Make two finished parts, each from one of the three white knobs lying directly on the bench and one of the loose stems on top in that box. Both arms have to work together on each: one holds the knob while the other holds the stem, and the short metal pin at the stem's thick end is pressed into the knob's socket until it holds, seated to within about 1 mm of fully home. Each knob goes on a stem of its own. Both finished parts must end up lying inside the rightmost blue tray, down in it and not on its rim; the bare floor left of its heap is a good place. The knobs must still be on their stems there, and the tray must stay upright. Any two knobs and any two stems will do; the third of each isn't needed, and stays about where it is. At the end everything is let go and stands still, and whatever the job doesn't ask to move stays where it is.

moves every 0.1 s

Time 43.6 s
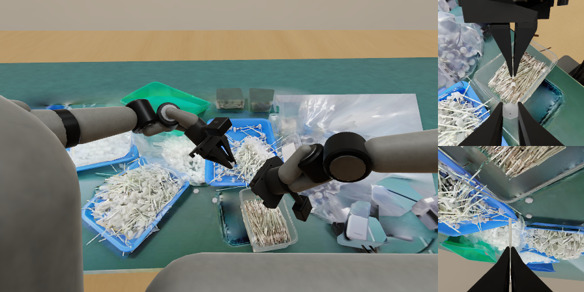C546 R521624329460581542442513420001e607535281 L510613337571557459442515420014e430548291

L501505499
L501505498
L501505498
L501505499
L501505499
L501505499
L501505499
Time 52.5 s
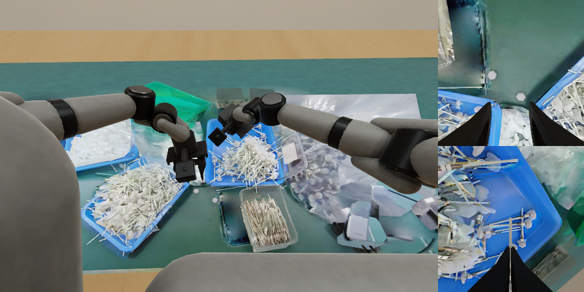C546 R509634393479589540432457560001e574567304 L484631339515597479401513489036e429548291

R492516516491517506500 L504512504511514505500
R492516513491516506500 L506516503511513506500
R494519510494509504500 L515521502509511504500
R495520508497503501500 L521522501506508502500
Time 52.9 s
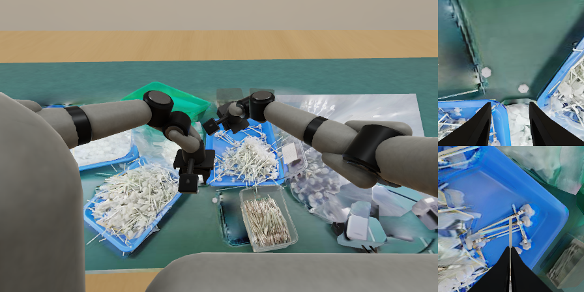C546 R508639400480591537448458574001e562569307 L487638340504599491400505508036e431551292

R495518505 L521521500504506501500
R494514504 L517517500504505501500
R494509502 L510510500503503501500
R496506498 L509508499
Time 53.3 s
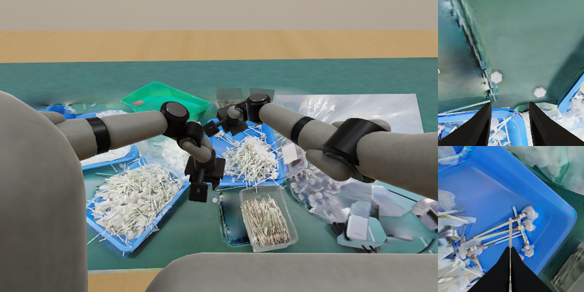C546 R507643403480591536448459575001e555568308 L492644340502600495401502513036e434556294

R496502497 L509508500502502500500
R498503498 L509508500502502501500
R500503498 L507507499501502500500
R499503497 L506505500
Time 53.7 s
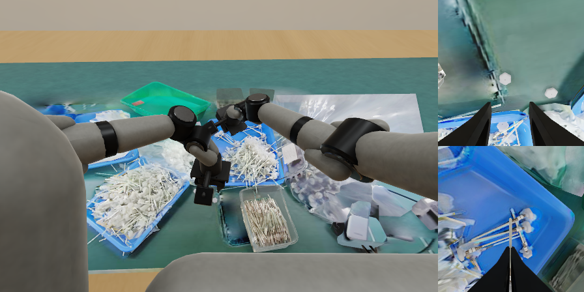C546 R507643403480591536448459575001e555568308 L496646340501600497401501516036e436558295

R500503498 L504505500501501500500
R499503498 L505505500501501501500
R500503498 L505505500502501501500
R500504497 L504505500
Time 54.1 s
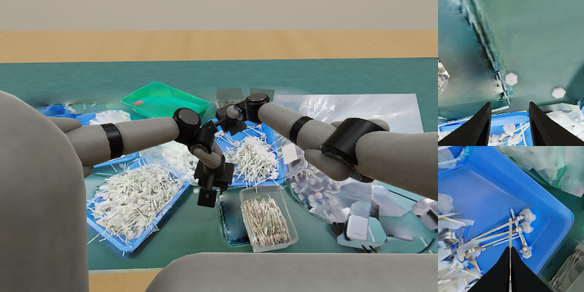C546 R506643403480591537448459574001e555568308 L498647340500600499402501518036e437559295

R500504497 L501504500
R500503498 L500502500
R500502499
R501502499
R500502498
R500503498
R501503498
R501502499
R500502499
R500502499
R500502498
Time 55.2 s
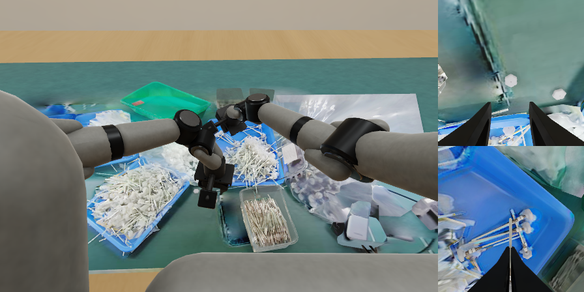C546 R506643403480591536448459574001e555568308 L498648340500600499402500518036e437560295

R500503498
R501503499
R501502499
R500502498
R500502498
R500502499
R499502498
R500502498
R501503499
R499502499
R501502498
R500502498
R500502499
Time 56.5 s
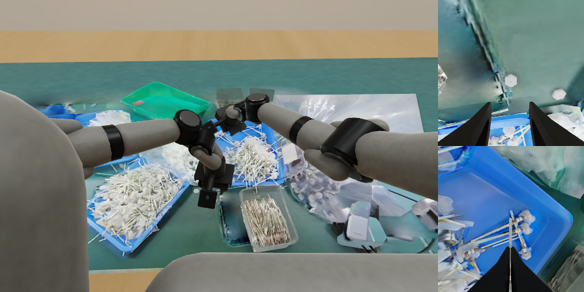C546 R506643402480591536447458574001e554568308 L498648340500600499402500518036e437560295

R500502499
R501502499
R501503499
R501503498
R501502498
R501502499
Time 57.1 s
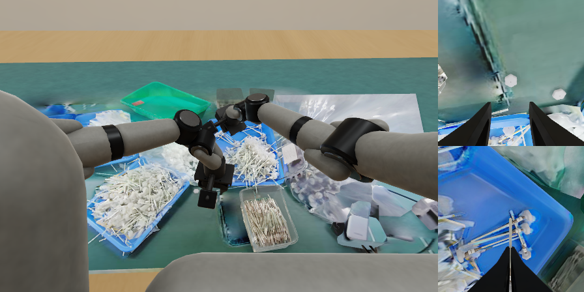C546 R506643402480591536447458574001e554568308 L498648340500600499402500518036e437560295

R500502499
R501503498
R502503498
R500514495 L500508499
R497525491498499499500 L500516498
R499531490 L501520496
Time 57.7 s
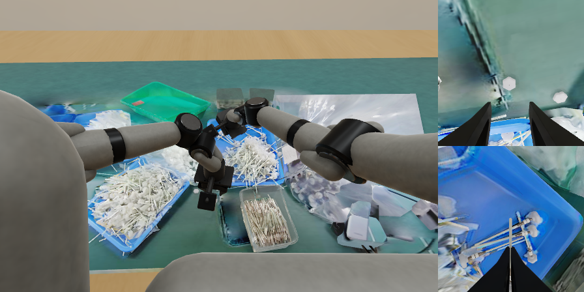C546 R507648402481591536447459575001e552569308 L497652340499600500402499518036e437562295

R495526492 L501520496
R493516495 L502520498
R493513494 L503520499
R495509494499499501514 L503516499
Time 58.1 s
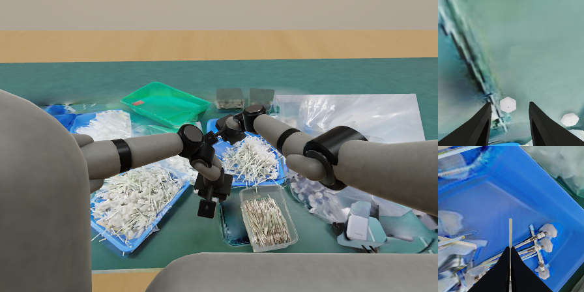C546 R506654401481592535447460575002e548572308 L497659339499600499402499518036e439566295

R498505496499500501512 L503511499
R499496499500500500509 L503507500
R501490500 L503504501
R504476499 L502503501500500499474
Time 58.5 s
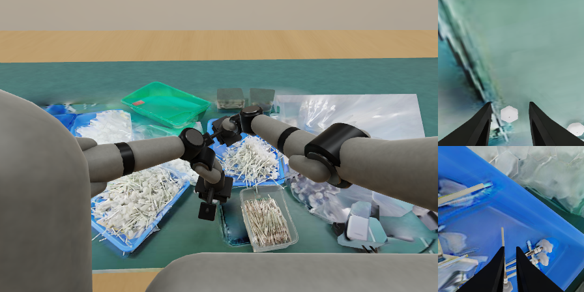C546 R502652398478592533446460574011e550569308 L497661339500600499402500519030e440567295

R509466499 L501503500500500499473
R512466501 L499503500499499499486
R525475495500499497500 L499500500
R532486482498495495500
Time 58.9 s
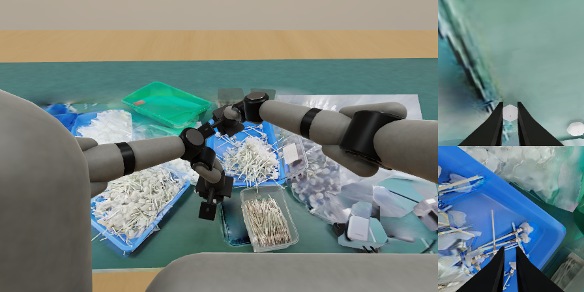C546 R504639395477591534444459572011e562562308 L498661339500600499402500519013e440567295

R536490478497494495500
R539491479498495495500 L499500500500499500506
R535486480498495495500
R531487478498494495500
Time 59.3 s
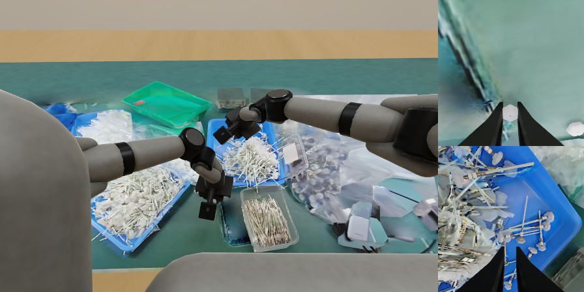C546 R515635386479593530436463567011e578557304 L498661339500600499402500519014e440567295

R531488477498493495500 L499491500
R530491473497493495500 L499481500
R529492474497493495500e529486486 L499476501
R524495476497492495500e523488487 L501469503
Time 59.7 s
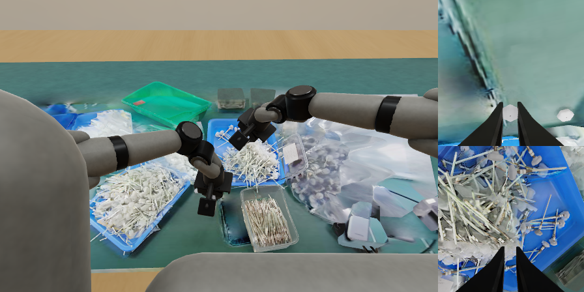C546 R524630376480594526427468561011e589550300 L497655339501600499401501517014e438563295

R521498477497490495500 L500465501
R520497478497489494500 L500462502
R515499486498493495500 L499475502
R517500481498491494500 L500484501495495498500
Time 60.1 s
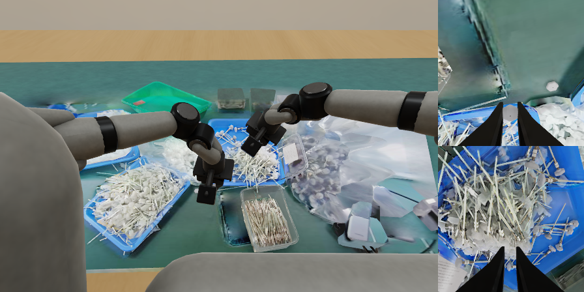C546 R529629370481596521419473551011e594546297 L498643339502600498401502516014e435555295

R520500470497486493500 L501487498490490495500
R518500477497490494500 L499489501493493496500
R520500480497491494500 L500486504494492496500
R520500472497487493500 L501484501490490495500
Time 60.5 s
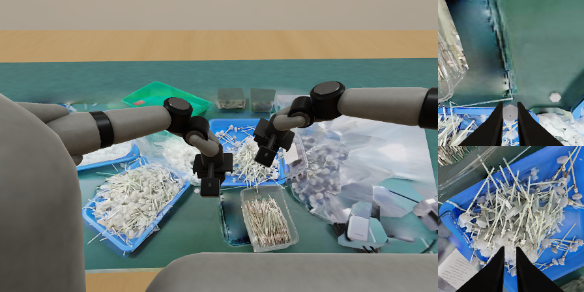C546 R534628360484598515409480537011e597541294 L499638338510598486401510502014e435554295

R517501476497490494500 L499488503493492497500
R518501478498490494500 L500486504493492496500
R520500471497487493500 L503484500490490494500
R517501477497490494500 L500488503494493496500
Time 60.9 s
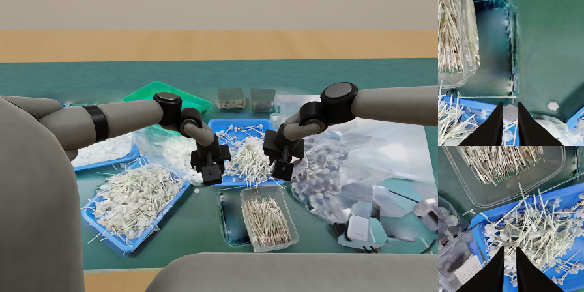C546 R540628349489599509403487522011e601537290 L499634338518595476402516487014e435552295

R516502479498490494500 L501486503493492496500
R515502471498486493500 L503483501489488494500
R513506463496484493500 L501481503489488494500
R511509464497486493500 L501482504490488494500
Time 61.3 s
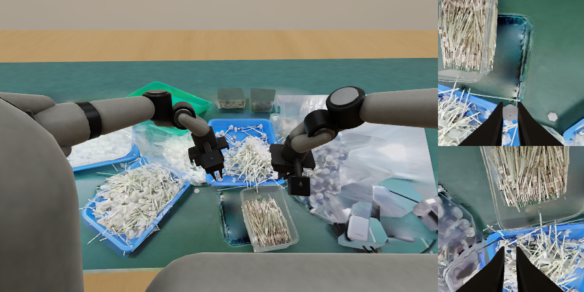C546 R544630338496600505400496504011e602534287 L501627338531589465407521470014e435551295

R507507474498490495500 L501487503493491496500
R502510473498492496500 L500489503494492497500
R499514472498491496500 L501487503493491496500
R496517466497490496500 L500486503492491495500
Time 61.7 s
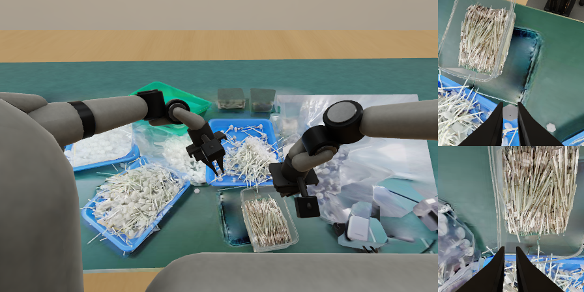C546 R544634327500600502401501490011e603534286 L502623338541582461413522456014e433550294

R496516471498491495500 L500484503490490494500
R495515472498492495500 L501484504490489494500
R496512481499495497500 L500489503493492497500
R498506491 L500487502492491496500
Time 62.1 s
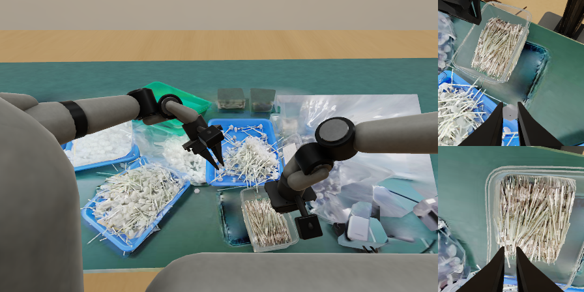C546 R542638319504600500402504481011e603536286 L502617339552574457421521442014e432549293

R502503498 L502484501490489494500
R502503498 L500489500493492496500
R502503498 L500490500494494497500
R502503497 L504489499493494496500
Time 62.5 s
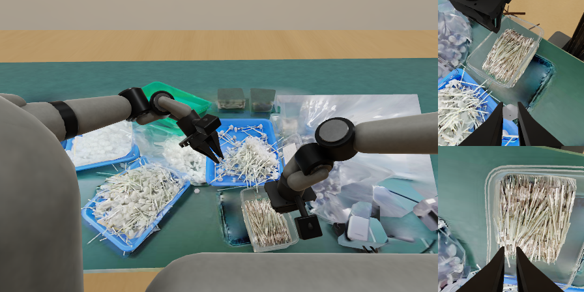C546 R542638319504600501402504481011e603536286 L502613341562566457431519430014e430548292

R502503497 L502491499494494496500
R502503497 L501493498495495497500
R502503497 L501495498496497498500
R502503497 L502495499497497498500
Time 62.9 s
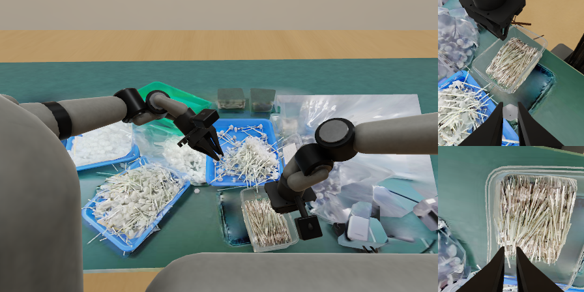C546 R542638318505600501402505481011e603536286 L502610341566562458437516424014e429547290

R501502498 L503494499496496497500
L502494499496496497500
L502494500496496498500
L503497499498498498500
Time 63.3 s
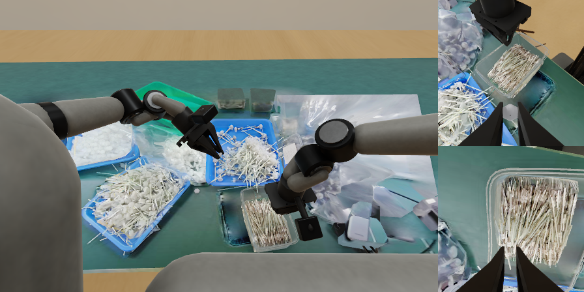C546 R543638318505600501402505481011e603536286 L502608341570558458441514421014e428547289

L503498499
L503498500
L502499500
L502498500
L502499500
L502499500
L502499500
L502499500
L502499500
L502499500
L502499500
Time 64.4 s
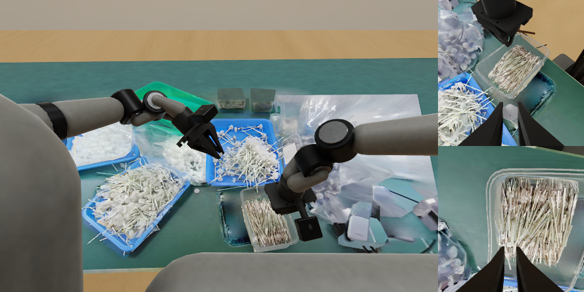C546 R543638318505600501402505481011e603537287 L502608341570557458441514420014e428547289

hold
R501507501
R501516501500502500500
R501525502
R502530502500502501500
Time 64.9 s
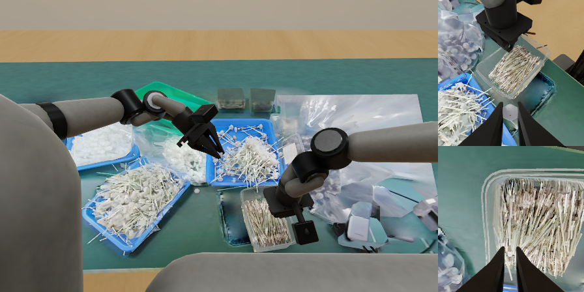C546 R543645319506600501402506482011e602540288 L502608341571557458441514420014e428547289

R500526501
R500522500
R499515501
R499512501
